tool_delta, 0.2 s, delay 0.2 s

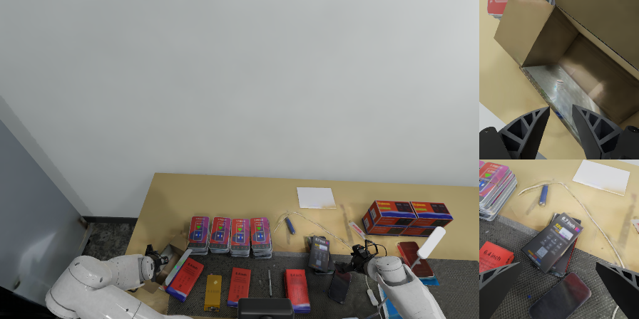R 482 1095 426, -22 82 53, 92 0 39, 89. L -346 1178 451, 0 88 48, 23 47 -85, 36. Camera 1292, 2 74 68, 100 -2 0

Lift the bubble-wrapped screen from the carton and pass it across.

L498507509500500500499
